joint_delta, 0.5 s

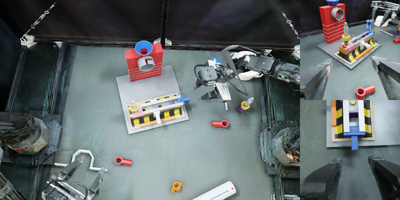R joints -47 0 38 54 45 -100, 174 -133 101, -18 61 -77, 96 29 1, 37. L joints -60 16 31 62 108 -145, -101 197 184, 88 -47 -7, -47 -88 4, 58. Camera -180 24 943, 36 2 -93, 5 -100 0

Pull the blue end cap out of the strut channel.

R521535502532467478499 L500500500500500500501
